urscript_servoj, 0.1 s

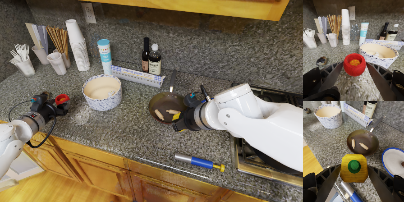R joints 36 -46 -27 -109 128 43 -19, 500 -41 146, 45 36 -81, 63 -78 0, 58. L joints -50 25 51 -109 -73 22 7, 522 485 109, 94 4 -35, 5 -100 1, 59. Camera 87 -15 668, 68 15 -72, 21 -98 0
servoj([0.6280, -0.7972, -0.4748, -1.8940, 2.2294, 0.7589, -0.3383]) # right
rq_move(67) # right
servoj([-0.8683, 0.4432, 0.8883, -1.9027, -1.2786, 0.3914, 0.1203]) # left
rq_move(62) # left

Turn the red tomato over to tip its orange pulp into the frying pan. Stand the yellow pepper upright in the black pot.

servoj([0.6924, -0.7443, -0.4857, -1.9111, 2.3291, 0.7806, -0.4373]) # right
rq_move(200) # right
servoj([-0.9021, 0.4002, 0.9088, -1.9415, -1.3185, 0.3982, 0.1514]) # left
rq_move(195) # left
